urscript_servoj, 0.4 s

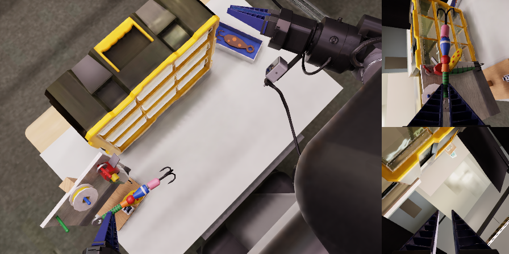R joints -19 -86 75 -129 -91 -60 95, 363 -217 420, 90 44 -7, -26 66 71, 25. L joints 40 68 -8 -125 -16 -16 115, 259 227 302, 62 -64 -45, -48 15 -87, 10. Camera 178 82 1016, 14 -14 -98, -71 -71 0
servoj([-0.3248, -1.4988, 1.3068, -2.2524, -1.5870, -1.0421, 1.6589]) # right
rq_move(194) # right
servoj([0.6942, 1.1929, -0.1451, -2.1836, -0.2762, -0.2718, 2.0152]) # left
rq_move(229) # left

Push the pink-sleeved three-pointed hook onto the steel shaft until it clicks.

servoj([-0.3346, -1.5378, 1.2982, -2.2288, -1.5716, -1.0387, 1.7214]) # right
rq_move(195) # right
servoj([1.1037, 1.4956, 0.2997, -2.3743, -0.4652, -0.0518, 2.1675]) # left
rq_move(255) # left
